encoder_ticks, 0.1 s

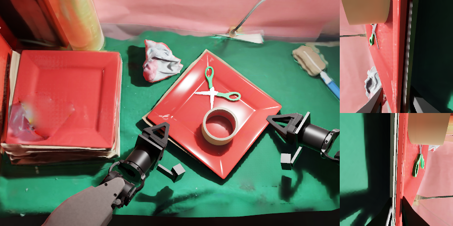R joints -36 -69 85 100 40 9 -18, 470 -225 23, 54 74 -39, 23 32 92, 11. L joints -5 42 -43 -112 -64 14 10, 449 56 27, 77 -52 -38, -29 25 -92, 31. Camera 166 49 946, 34 -1 -94, -3 -100 0
1641,1258,3011,3189,2506,2155,1848,11,1990,2529,1556,779,1322,2205,2161,31

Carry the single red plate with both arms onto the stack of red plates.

1642,1257,3010,3189,2506,2151,1848,0,2001,2519,1552,789,1322,2203,2169,31
